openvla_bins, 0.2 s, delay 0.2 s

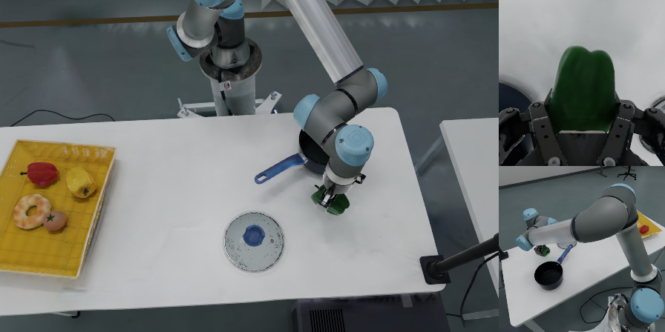R 223 89 1000, 2 45 89, -57 74 -36, 62. Camera 1022, -2 -45 -89

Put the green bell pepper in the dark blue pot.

128 86 125 128 128 128 66
